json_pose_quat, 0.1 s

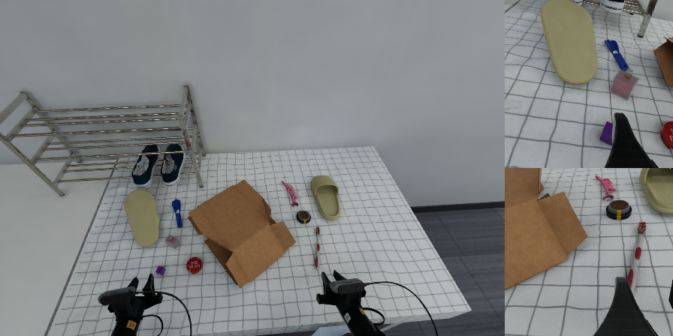R 182 -269 130, 89 15 -42, 12 -99 -8, 36. L 184 304 142, 93 4 -37, 10 -98 14, 41. Camera -73 -9 926, 67 -3 -74, -4 -100 1
{"right": {"position": [0.182, -0.269, 0.130], "rotation": [0.067, -0.844, -0.031, -0.532], "gripper": 0.036}, "left": {"position": [0.184, 0.304, 0.142], "rotation": [0.030, 0.822, 0.083, 0.562], "gripper": 0.041}}

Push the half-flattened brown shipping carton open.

{"right": {"position": [0.201, -0.235, 0.143], "rotation": [0.117, -0.839, -0.074, -0.527], "gripper": 0.000}, "left": {"position": [0.204, 0.288, 0.160], "rotation": [0.098, 0.811, 0.118, 0.565], "gripper": 0.034}}
